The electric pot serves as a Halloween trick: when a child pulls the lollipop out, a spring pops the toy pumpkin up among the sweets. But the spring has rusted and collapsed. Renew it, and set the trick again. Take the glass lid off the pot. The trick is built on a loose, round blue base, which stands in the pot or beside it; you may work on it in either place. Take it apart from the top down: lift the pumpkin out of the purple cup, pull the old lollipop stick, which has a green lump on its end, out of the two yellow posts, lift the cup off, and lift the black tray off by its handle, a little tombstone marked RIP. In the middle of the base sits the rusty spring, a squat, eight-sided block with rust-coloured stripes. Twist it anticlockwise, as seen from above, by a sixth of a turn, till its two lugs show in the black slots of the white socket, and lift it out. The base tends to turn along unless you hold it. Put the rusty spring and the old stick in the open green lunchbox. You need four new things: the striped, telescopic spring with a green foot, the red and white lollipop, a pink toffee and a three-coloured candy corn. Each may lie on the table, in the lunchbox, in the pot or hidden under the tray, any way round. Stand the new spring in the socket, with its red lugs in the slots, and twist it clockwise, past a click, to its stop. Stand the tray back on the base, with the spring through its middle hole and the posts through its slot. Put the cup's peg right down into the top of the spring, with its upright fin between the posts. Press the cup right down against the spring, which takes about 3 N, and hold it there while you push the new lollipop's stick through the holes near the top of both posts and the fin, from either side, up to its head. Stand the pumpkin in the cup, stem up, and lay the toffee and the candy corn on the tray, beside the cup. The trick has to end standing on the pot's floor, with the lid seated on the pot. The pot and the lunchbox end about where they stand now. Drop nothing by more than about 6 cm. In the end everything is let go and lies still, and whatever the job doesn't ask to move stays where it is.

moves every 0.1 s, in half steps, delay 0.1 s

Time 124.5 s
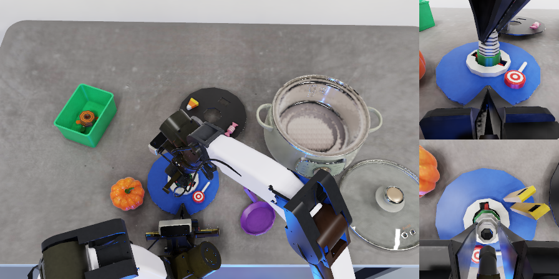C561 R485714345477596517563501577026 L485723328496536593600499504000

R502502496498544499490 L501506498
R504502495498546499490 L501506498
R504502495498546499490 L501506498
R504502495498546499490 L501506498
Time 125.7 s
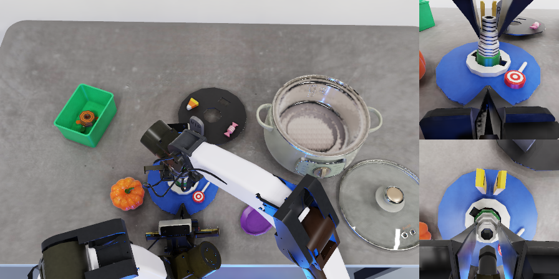C561 R485713345496596529600502506026 L485723328496536593600499504000

R503508495496514498490 L501506498
R501506494498506499490 L501506498
R498506495 L501506498
R498506495 L501506498
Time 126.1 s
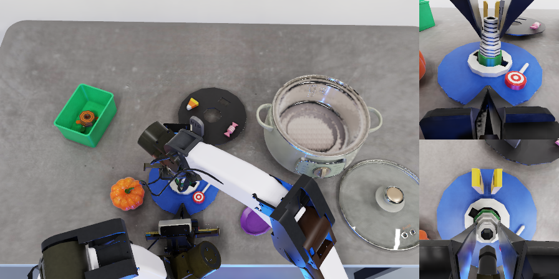C561 R486713345500596529600501498026 L485723328496536593600499504000

R498506495 L501506498
R498506495 L501506498
R498504495 L502506496
R498502495 L502506496
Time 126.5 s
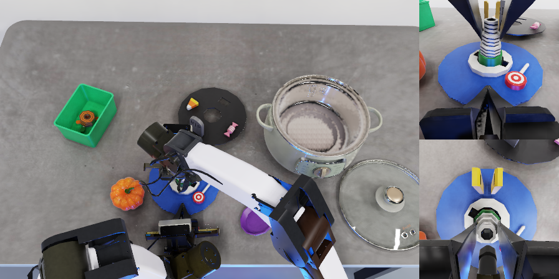C561 R486713345500596529600501496026 L485723328496536593600499504000

R498502495 L503506499
R498502495 L503506499
R498502495 L504506497
R497502496 L502506496
R498502495 L501506498
R498502495 L504506497
R497500496 L504506497
R497500496 L501506498
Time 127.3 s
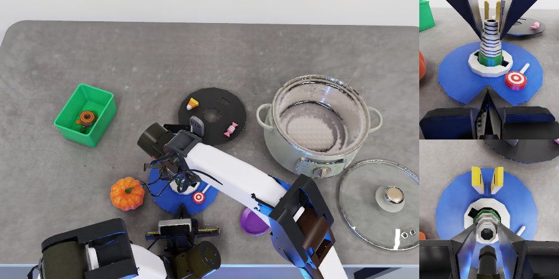C561 R486714345501596529600501496026 L485723328496536593600499504000

R497500496 L503506499
R497500496 L504506497
R497500496 L502506496
R497500496499498502514 L502506496
R497500496499498502511 L503506499
R498498499499500502509 L504506497
R510494516506502496500 L504506497
R509494518506502496500 L504506497
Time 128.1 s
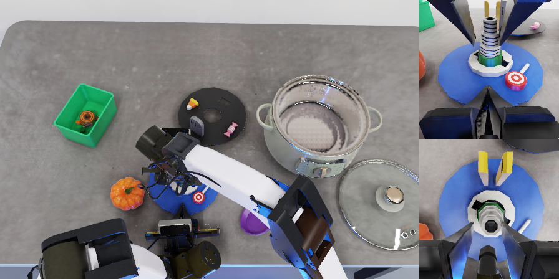C561 R484714342499597525600502497036 L485723328496536593600499504000

R507496514506500496500 L503506499
R508498512 L503506499
R508498511 L504506497
R506474501 L502506496
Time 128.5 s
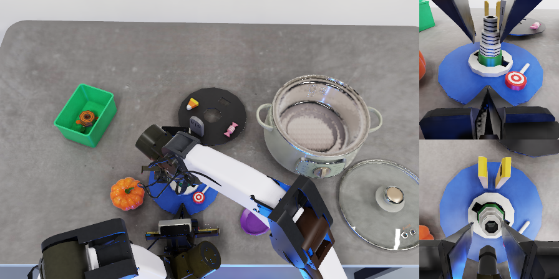C561 R485714344499596527600502497036 L485723328496536593600499504000

R503452488 L502506496
R510434483 L504506497
R518430480 L504506497
R544448490503490499500 L503490499
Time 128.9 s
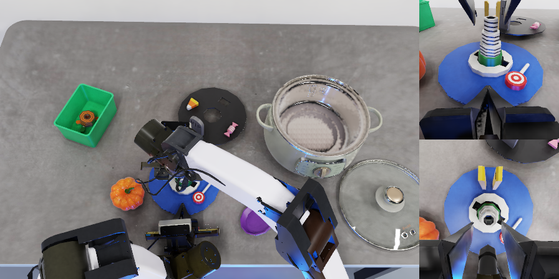C561 R486705342499596528600502497036 L485723328496536593600499504000

R567464498507480499500 L502474496
R571472509509476500500 L501462498
R563472512511474501500 L500454500501496498540
R564476510508474502500 L504450500501494498540
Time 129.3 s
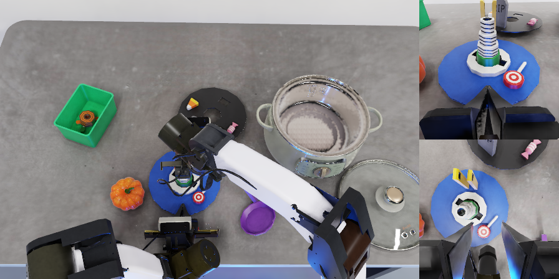C561 R498699342497595531600501507036 L485721327499541591600501501006

R566476509508474502500 L504450500499492497535
R541482506505480503500 L503462499504494497515
R540480505505480503500 L507472499497492496505
R553480505507478503500 L515476496489492495500
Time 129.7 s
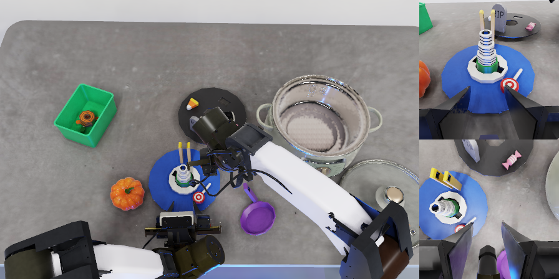C561 R510696343493594534598500519036 L486717327497545589600502502045

R566472509509478504500 L519474493485490495500
R539478507507484503500 L509478495493492497500
R531484504505482503500 L509480495495492497500
R534486503505480503500 L512478497494492495500
